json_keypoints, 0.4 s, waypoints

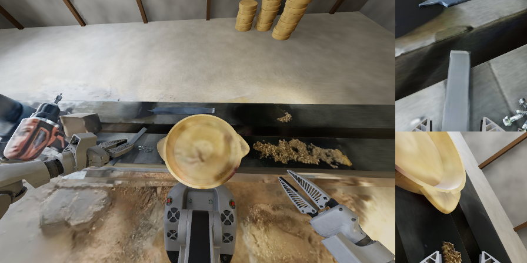R 274 -302 110, 85 39 -35, 50 -40 77, 32. L 413 364 22, 60 -33 -73, -47 -88 1, 41. Base. Camera 215 2 563, 45 4 -89, 4 -100 -2
{"right": {"points": [171.7, -348.4, 151.5, 261.0, -291.1, 89.6, 287.0, -312.2, 129.7]}, "left": {"points": [341.0, 403.8, 110.1, 398.6, 337.3, 22.9, 427.3, 391.7, 22.1]}, "base": [0.0, 0.0, 0.000]}

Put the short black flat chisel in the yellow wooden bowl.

{"right": {"points": [171.7, -348.4, 151.4, 260.8, -290.9, 89.2, 287.3, -312.3, 130.1]}, "left": {"points": [340.8, 404.3, 106.6, 398.3, 337.4, 19.5, 427.3, 392.4, 18.7]}, "base": [-0.2, 0.1, 0.000]}
